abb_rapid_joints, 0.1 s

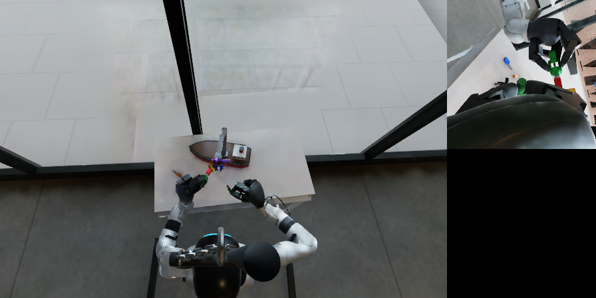R joints -23 -68 51 -14 -11 -21 -53, 254 -61 196, 14 91 -38, 44 29 85, 10, tips -28 78 129, -22 88 127, -57 44 58. L joints -15 22 -18 10 50 -27 69, 299 56 216, 52 -85 7, 4 10 99, 24, tips 23 62 121, 23 90 125, 50 34 46. Camera 26 -8 1100, 42 -2 -91, -2 -100 1
T_ROB_R: MoveAbsJ [-23.0,-67.6,50.7,-14.1,-11.5,-21.3,-52.6], vmax, fine, tool0;
T_ROB_R: g_MoveTo 9.5;
T_ROB_R: Set_thumb [-27.8,77.8,129.3];
T_ROB_R: Set_index [-22.2,88.4,126.7];
T_ROB_R: Set_middle [-57.2,43.9,57.7];
T_ROB_L: MoveAbsJ [-15.2,22.2,-17.8,10.5,50.1,-27.3,69.4], vmax, fine, tool0;
T_ROB_L: g_MoveTo 24.1;
T_ROB_L: Set_thumb [22.7,61.8,121.2];
T_ROB_L: Set_index [22.8,89.6,125.2];
T_ROB_L: Set_middle [49.7,34.2,46.3];

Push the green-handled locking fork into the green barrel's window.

T_ROB_R: MoveAbsJ [-24.3,-67.5,48.9,-9.6,-6.2,-34.4,-55.1], vmax, fine, tool0;
T_ROB_R: g_MoveTo 0.0;
T_ROB_R: Set_index [-22.3,88.7,126.8];
T_ROB_L: MoveAbsJ [-15.7,20.9,-18.5,10.4,48.2,-27.9,67.1], vmax, fine, tool0;
T_ROB_L: g_MoveTo 0.0;
T_ROB_L: Set_index [22.9,90.1,125.4];
